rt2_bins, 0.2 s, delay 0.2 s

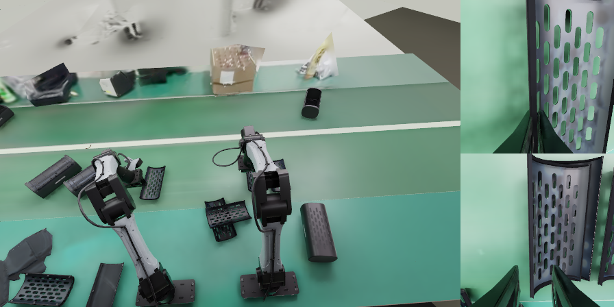R 437 -158 103, 22 0 -98, 0 -100 0, 31. L 446 339 34, 18 -36 -92, -1 -93 36, 7. Camera -119 -62 896, 64 -2 -77, -6 -100 -3

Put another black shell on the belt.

0 128 128 128 128 128 128 173 128 128 128 128 128 128 255
